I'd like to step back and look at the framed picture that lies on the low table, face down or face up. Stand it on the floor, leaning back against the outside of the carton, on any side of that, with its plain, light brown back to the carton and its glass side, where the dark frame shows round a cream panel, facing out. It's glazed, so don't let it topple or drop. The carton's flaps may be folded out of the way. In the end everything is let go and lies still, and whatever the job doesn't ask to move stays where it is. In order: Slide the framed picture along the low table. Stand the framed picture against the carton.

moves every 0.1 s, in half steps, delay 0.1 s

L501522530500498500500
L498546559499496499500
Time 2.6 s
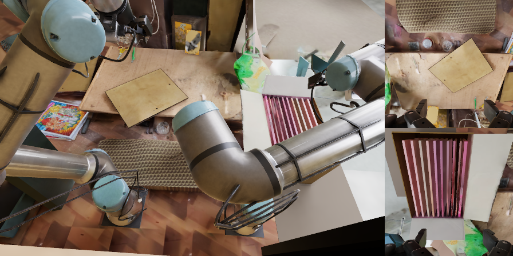C555 R621627385503588548400500506087 L452590394502587548400499505087

L498580603497494500500
L496606636496492498500
L491626660493490498500
L486638672493488498500
L478646678493486498500
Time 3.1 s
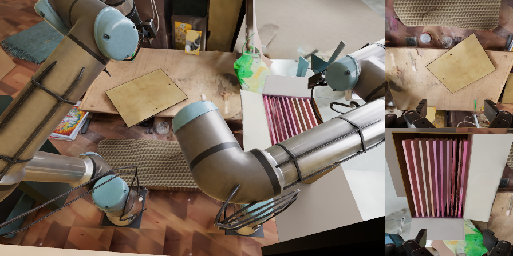C555 R621627385503588548400500506087 L452603412500588547400500501087

L471652676492484497500
L461656674492480497500
L454658670490478495500
L444662665489476497500
L437664661487474495500
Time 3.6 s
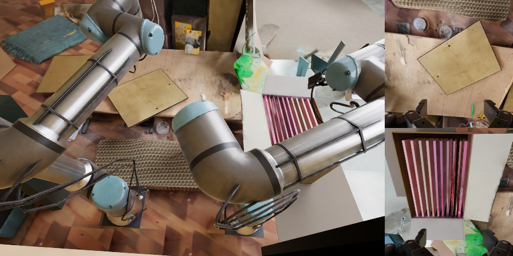C555 R621627385503588548400500506087 L448624436498590543400501492087

L428666653487472495500
L421668649485470495500
L414666645485468495500
L410666640483466494500
L404666637483466494500
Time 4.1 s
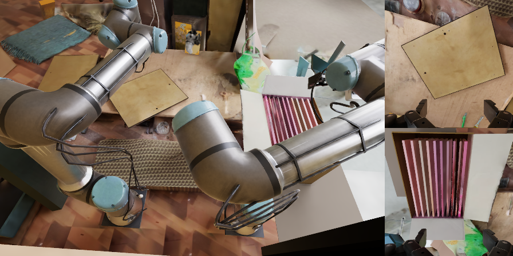C555 R621627385503588548400500506087 L436651461493594535403502476087

L403666636483464494500
L401666634483464494500
L401668634483464494500
L401668634483464494500
L403668636485464495500
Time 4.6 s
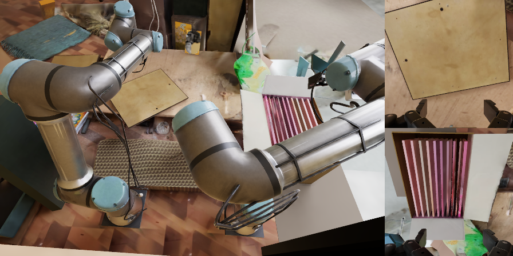C555 R621627385503588548400500506087 L424673480491596525408502460087

L406668630485466495500
L407668626485468495500
L416666612489474497500
L426664600492480497500
L437652582494488497500
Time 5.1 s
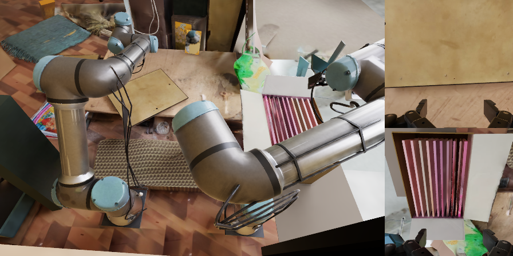C555 R621627385503588548400500506087 L409701500489598516417500444087

L448640568497492497500
L465602547
L476568530
L487538518
L493518510
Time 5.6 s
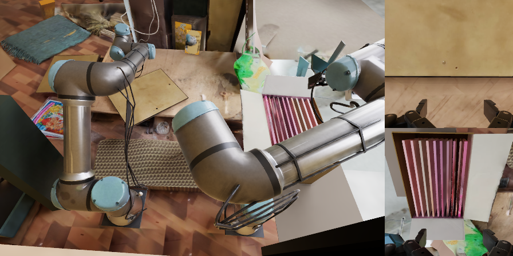C555 R621627385503588548400500506087 L403717508490599514419500441087

L496508504
L497504503
hold
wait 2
R484520529500502503500 L500522500
R469538557501502507500 L501544499
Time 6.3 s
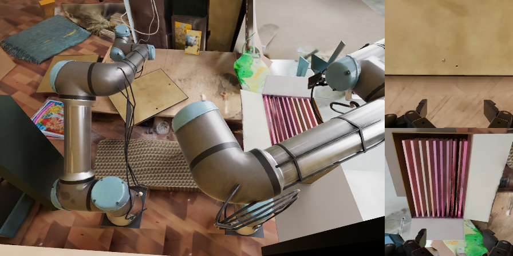C555 R620627385503588548400500506087 L402718509490599514419500441087

R445568599501504510500 L504562493
R425590631502506514500 L507576487
R405604650501508518500 L513566479
R389612659504508521500 L519552474
R368614655502510526500 L525534468
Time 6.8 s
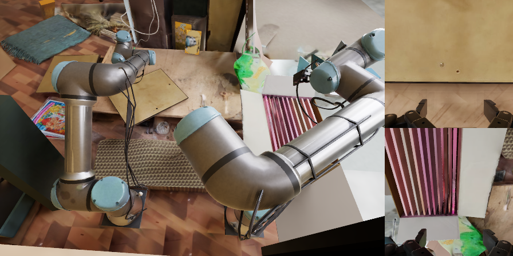C555 R612637400499587549401494509087 L403726508490598514419500441087

R353612647503512527500 L528520463
R333606629503514533500 L535504453
R317602615503514535500 L544498442
R301592592503516538500 L552496432
R288584576504516540500 L557496424
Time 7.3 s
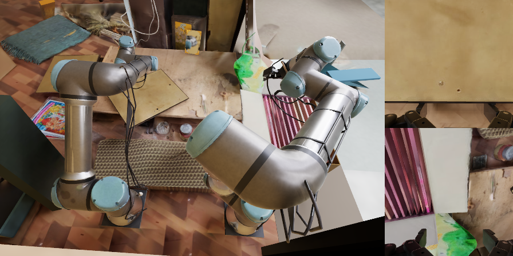C555 R587654423488585551404477515087 L408730501490598514419500441087

R278572553504518543500 L559496423
R273564536506518544500 L558496421
R266556520506518544500 L540466446
R265550510504518545500 L524436470
R264546503504518545500 L499384487500504500500
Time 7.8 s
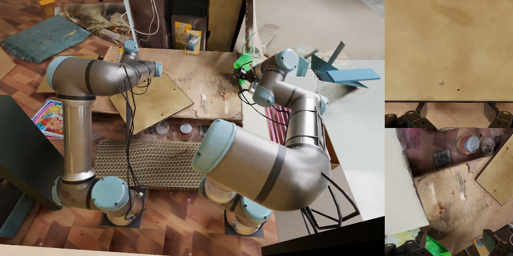C555 R554664430475580555413456523087 L415728491490598514419500441087

R264544500506518547500 L482342498500506500500
R262544499506518547500 L459310492502514496500
R262544499506518547500 L440294480503518494500
R264548494506518547500 L422290464503526492500
R265552490506518547500 L410290451505530490500
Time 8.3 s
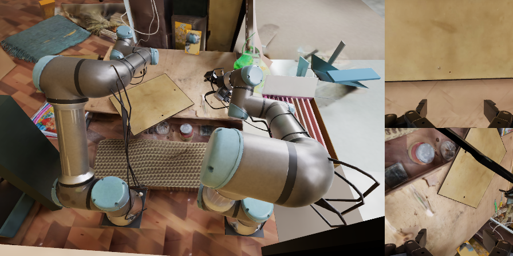C555 R522670431463571560427438528087 L411706490492599515416501445087

R273568478506520550500 L400296440505534487500
R280582465506522553500 L393300433506538486500
R298606446507522557500 L385306427506540486500
R314624428507524560500 L379312424508542485500
R345642418507522557500 L372318420508546485500
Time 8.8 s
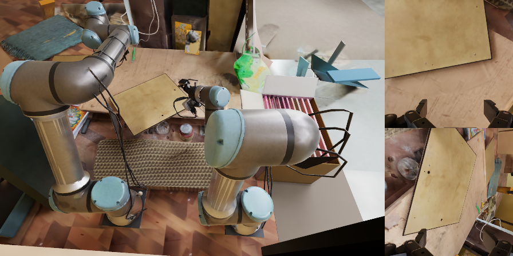C555 R485683427452557567451419533087 L394673481502598518407509463087

R371656413507520554500 L367324417506548483500
R412662429504516540500 L361330411508550482500
R444666446502510528500 L357336409508550482500
R470658465501506516500 L368356415506546483500
R485652478500504508500 L381374423508542485500
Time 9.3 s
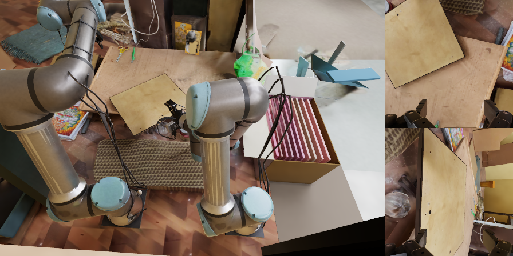C555 R470704418448544573472410534087 L376650470515597519403517485087

R493612490 L415414442505530490500
R497574494 L445446462504520493500
R500542497 L471470478502510496500
R499522499 L486484488
R500510500 L495492494
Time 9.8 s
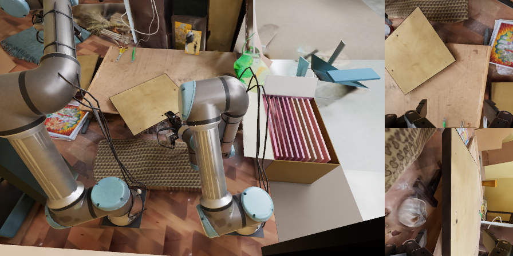C555 R469720416447543574475410535087 L364638462522596518403523500087

R500504500 L497496497
hold
hold
hold
hold
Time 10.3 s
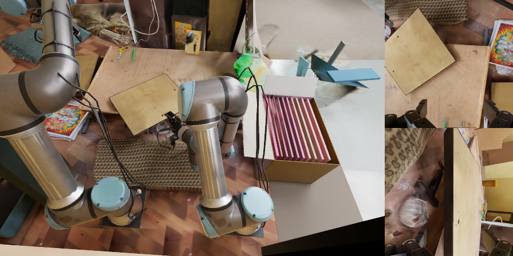C555 R469721416447543574475410535087 L363637461523596518403523501087

hold
R487510518
R473520536
R460528554
R451534565
R447538569
R446538571
R457530554500498500460
